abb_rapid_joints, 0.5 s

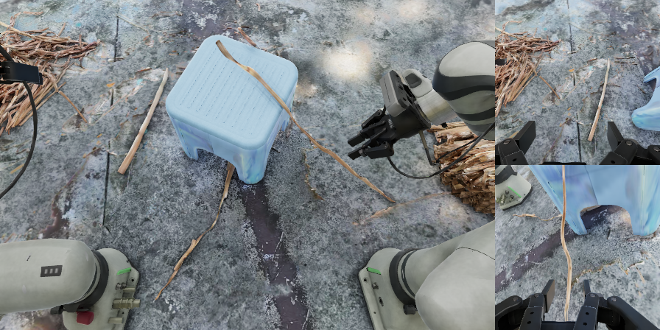R joints 36 -27 -41 -162 27 125 -92, 296 -260 186, -18 64 -75, 91 -18 -37, 40. L joints 6 -63 4 -161 1 126 7, 350 435 395, 48 0 -88, 0 -100 0, 88. Camera 3 0 877, 34 0 -94, 0 -100 0
T_ROB_R: MoveAbsJ [35.9,-27.0,-40.6,-162.1,27.5,124.7,-91.9], vmax, fine, tool0;
T_ROB_R: g_MoveTo 40.5;
T_ROB_L: MoveAbsJ [5.5,-62.8,4.0,-160.8,0.7,126.0,7.1], vmax, fine, tool0;
T_ROB_L: g_MoveTo 88.1;

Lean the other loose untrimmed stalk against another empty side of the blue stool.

T_ROB_R: MoveAbsJ [32.6,-29.4,-40.3,-159.8,23.4,119.5,-89.5], vmax, fine, tool0;
T_ROB_R: g_MoveTo 40.1;
